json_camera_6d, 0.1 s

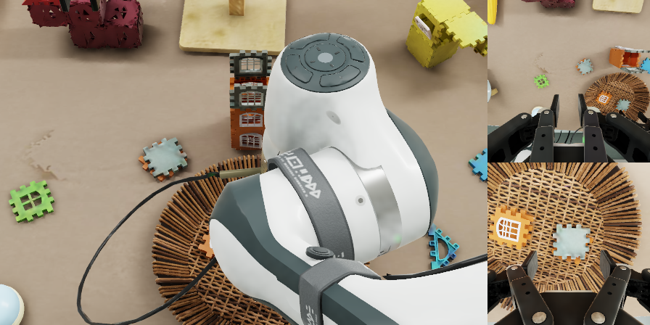R 59 94 854, 0 50 86, 99 9 -5, 72. L -170 -171 747, -1 51 86, 100 -1 2, 28. Camera 867, 0 -51 -86
{"right": {"position": [0.059, 0.094, 0.854], "rotation": [0.102, -0.859, 0.502, 0.995, 0.090, -0.048], "gripper": 0.072}, "left": {"position": [-0.170, -0.171, 0.747], "rotation": [-0.013, -0.862, 0.507, 1.000, -0.006, 0.015], "gripper": 0.028}}

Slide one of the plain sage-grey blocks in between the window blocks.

{"right": {"position": [0.061, 0.096, 0.853], "rotation": [0.097, -0.858, 0.505, 0.995, 0.081, -0.055], "gripper": 0.072}, "left": {"position": [-0.170, -0.169, 0.745], "rotation": [-0.012, -0.865, 0.502, 1.000, -0.010, 0.007], "gripper": 0.028}}
